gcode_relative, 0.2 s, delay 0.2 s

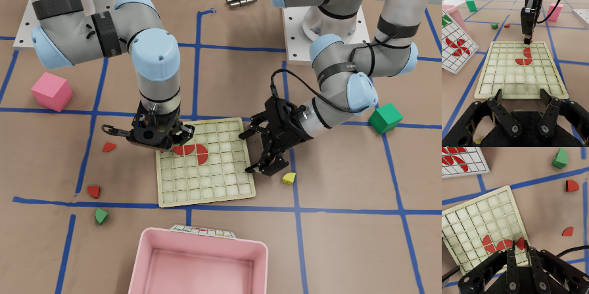R 415 -67 31, -1 0 -100, -20 -98 0, 25. L 421 117 10, 9 -70 -71, -99 -14 0, 89. Camera 866 10 817, -50 6 -87, 0 100 7

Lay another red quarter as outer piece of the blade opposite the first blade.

T1 G91 G1 X-13.0 Y9.5 Z-1.7 A0.0 B-0.1 C-5.1 S0.2
